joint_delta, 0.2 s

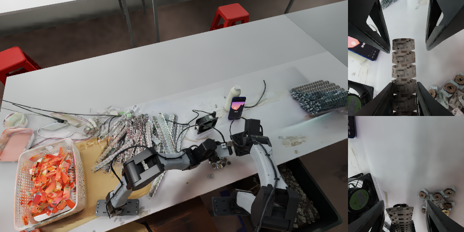R joints -10 72 48 -44 -8 67, 273 -301 110, 38 7 -92, -89 -25 -39, 54. L joints -64 122 73 21 -4 28, 267 -238 96, 45 -76 -46, -87 -25 -44, 30. Camera -88 4 974, 53 0 -85, -1 -100 -1

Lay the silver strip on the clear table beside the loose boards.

R508489500506502510501 L500500500500500500470
